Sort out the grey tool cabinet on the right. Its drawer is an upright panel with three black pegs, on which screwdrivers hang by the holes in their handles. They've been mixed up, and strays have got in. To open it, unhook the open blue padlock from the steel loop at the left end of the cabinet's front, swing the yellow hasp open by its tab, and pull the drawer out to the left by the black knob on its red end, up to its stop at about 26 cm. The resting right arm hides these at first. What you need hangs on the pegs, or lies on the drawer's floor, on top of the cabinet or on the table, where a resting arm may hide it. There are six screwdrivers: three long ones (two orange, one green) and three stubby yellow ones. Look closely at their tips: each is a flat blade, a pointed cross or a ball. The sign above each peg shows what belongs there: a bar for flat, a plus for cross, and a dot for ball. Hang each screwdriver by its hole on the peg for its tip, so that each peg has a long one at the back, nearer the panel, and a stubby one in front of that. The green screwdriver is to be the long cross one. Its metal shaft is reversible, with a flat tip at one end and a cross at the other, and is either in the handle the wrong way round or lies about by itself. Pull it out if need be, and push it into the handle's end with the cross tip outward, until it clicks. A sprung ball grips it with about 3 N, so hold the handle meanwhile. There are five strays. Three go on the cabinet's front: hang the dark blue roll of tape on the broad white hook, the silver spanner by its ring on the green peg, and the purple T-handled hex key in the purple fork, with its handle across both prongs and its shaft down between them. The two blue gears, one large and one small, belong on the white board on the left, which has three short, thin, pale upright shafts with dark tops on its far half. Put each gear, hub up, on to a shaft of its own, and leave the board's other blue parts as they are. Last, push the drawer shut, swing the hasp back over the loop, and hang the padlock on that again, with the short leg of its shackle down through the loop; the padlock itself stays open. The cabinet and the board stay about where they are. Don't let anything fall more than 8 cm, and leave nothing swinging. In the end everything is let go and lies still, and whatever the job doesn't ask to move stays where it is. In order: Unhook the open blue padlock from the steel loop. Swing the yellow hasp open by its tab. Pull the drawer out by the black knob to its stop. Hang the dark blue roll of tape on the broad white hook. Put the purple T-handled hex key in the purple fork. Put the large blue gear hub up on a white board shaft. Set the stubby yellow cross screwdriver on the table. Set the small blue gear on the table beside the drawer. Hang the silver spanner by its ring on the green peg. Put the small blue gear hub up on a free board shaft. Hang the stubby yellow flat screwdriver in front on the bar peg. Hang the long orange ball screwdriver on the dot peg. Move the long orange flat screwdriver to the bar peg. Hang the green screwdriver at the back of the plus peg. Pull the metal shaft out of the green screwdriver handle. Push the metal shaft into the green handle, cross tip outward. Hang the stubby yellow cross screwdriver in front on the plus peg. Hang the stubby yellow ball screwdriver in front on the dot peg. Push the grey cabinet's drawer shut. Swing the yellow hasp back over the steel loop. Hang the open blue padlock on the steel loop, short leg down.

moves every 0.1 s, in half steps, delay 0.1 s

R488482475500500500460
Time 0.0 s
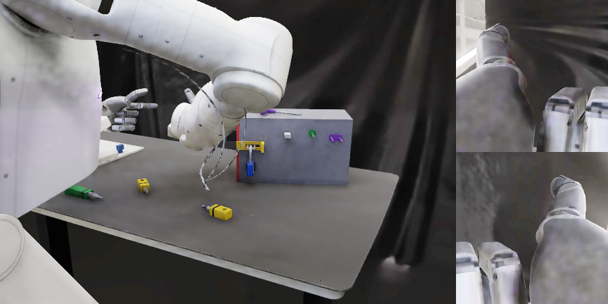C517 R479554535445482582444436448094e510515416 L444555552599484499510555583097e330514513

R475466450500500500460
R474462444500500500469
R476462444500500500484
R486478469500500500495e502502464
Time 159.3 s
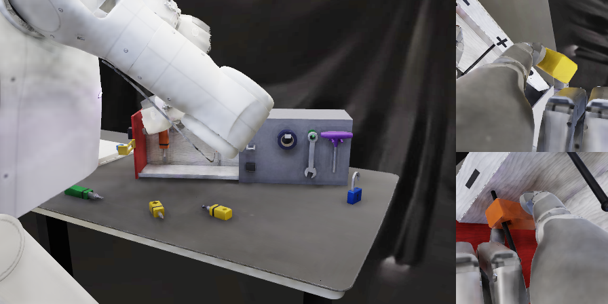C517 R457567529501537593600507496033e500532412 L479532539499568573600493507022e376478518

R501500480
R499498480
R500498476
R500498474
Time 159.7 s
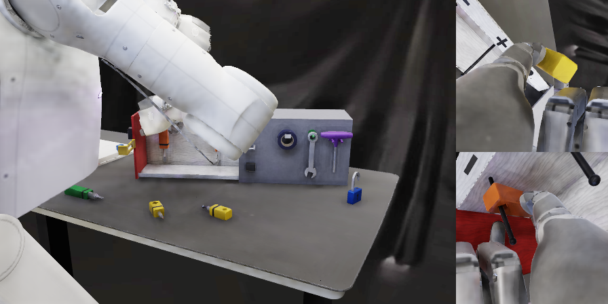C517 R457567525501537593600506496033e502531408 L479532539499568573600493507022e376478518

R500496476
R501496478
R501498488
R501498488e497506486
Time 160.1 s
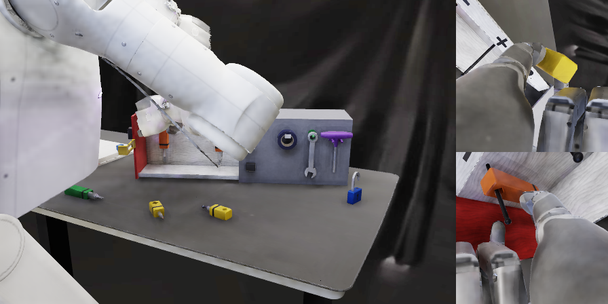C517 R456566520501537593600506496033e503530404 L479532539499568573600493507022e376478518

R501498484e497506482
R499500482
R499498484
R501498488
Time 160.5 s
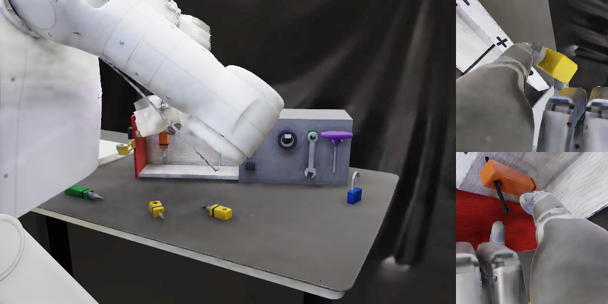C517 R456565517501537593600507496033e503531401 L479532539499568573600493507022e376478518

R501498490
R501498490
R507490478500500500493
R512480467500500500493
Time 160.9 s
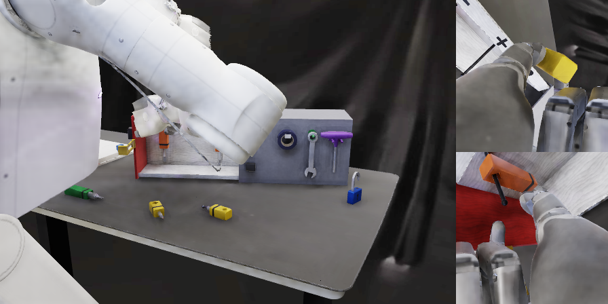C517 R456565515501537593600506496032e503530399 L479532539499568573600493507022e376478518

R509488479
R504498494
hold
hold
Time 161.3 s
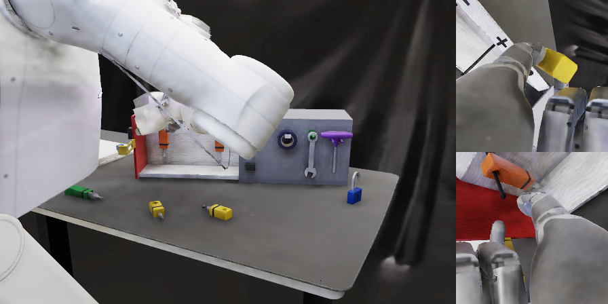C517 R458563511501537593600506496028e505526395 L479532539499568573600493507022e376478518

R504502500500502498500e502498500
R512510503503502490500e506492502
R522518503507500480500e510484505
R532524502510500473500e514478503
R542528501512498467500e516472503
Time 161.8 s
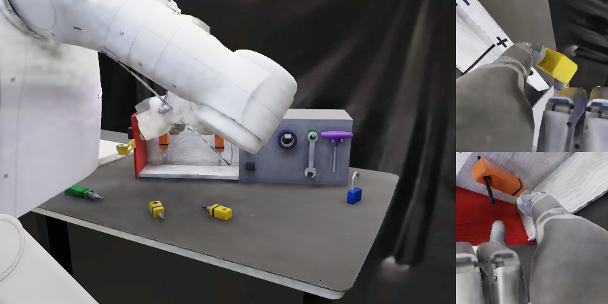C517 R462566512506532595600493496028e507523396 L479532539499568573600493507022e376478518

R548528499515496461500e518468503
R552526495519494457500e520464501
R553522489521490457500e518460497
R551518483519484457500e516460495
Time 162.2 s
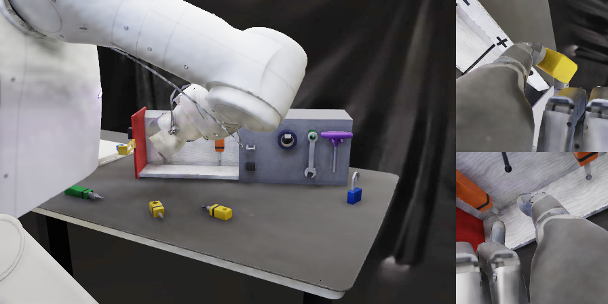C517 R472572510509516598593463498028e511516396 L479532539499568573600493507022e376478518

R546516477519480457500e515462491
R540516471519478461500e513464489
R532514466514478467500e511468489
R524514466510478473500e507472488
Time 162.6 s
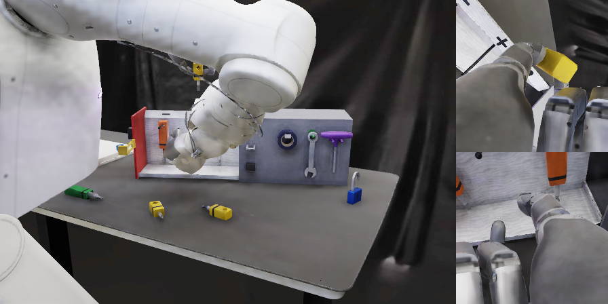C517 R481575504495502600578437505028e514509394 L479532539499568573600493507022e376478518

R518512467507480478500e505478488
R514510473505486484500e503484490
R509506483503492490500e502490494
R502502494e500496498
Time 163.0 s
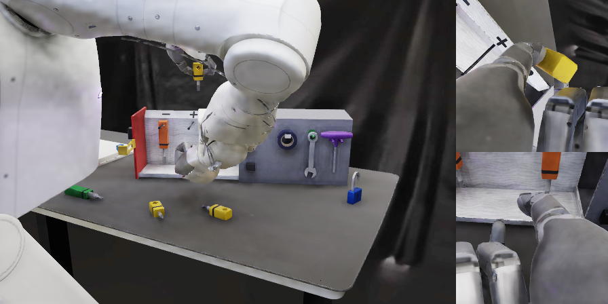C517 R484578498484499599569428511028e515505392 L479532539499568573600493507022e376478518

hold
hold
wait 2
L486542467494508506490e496500502
L445634390475524516490e484500505
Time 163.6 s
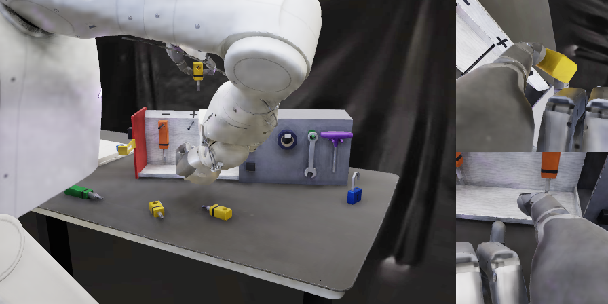C517 R484578498483499599568428511028e515505392 L478536535500570572600495505022e375478519

L390692339458528527490e475502508
L388650372464516524490e480502507
L447558448485504509490e492500501
L492508493
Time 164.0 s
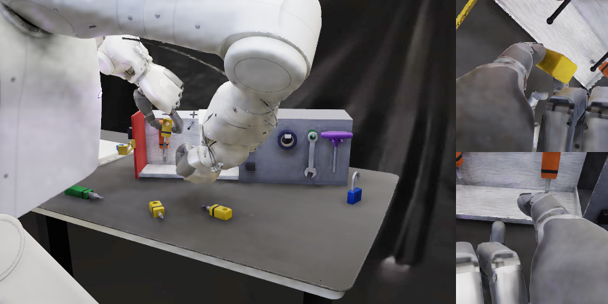C517 R484578498483499599568428511028e515505392 L460564511498584555599509491022e372479519

hold
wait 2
L488508503508506503490e500494500
L465522510524516506490e502484498
L463522512526518506490e504484496
